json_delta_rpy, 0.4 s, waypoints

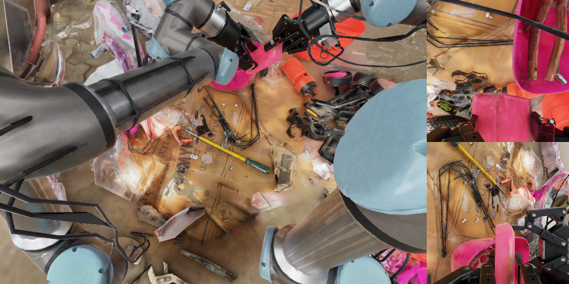R 601 -150 259, 0 71 -71, 0 71 71, 26. L 597 -111 224, 0 -71 -71, 100 -1 0, 65. Camera 84 -6 764, 39 4 -92, 2 -100 -3

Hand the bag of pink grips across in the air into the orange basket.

{"right": {"position": {"x": 0.1, "y": 0.4, "z": -2.0}, "rotation": {"roll": 0.3, "pitch": 0.5, "yaw": -0.1}, "grip": 0.00}, "left": {"position": {"x": -0.5, "y": -0.8, "z": 0.5}, "rotation": {"roll": -0.3, "pitch": -0.1, "yaw": -0.2}, "grip": 0.37}}
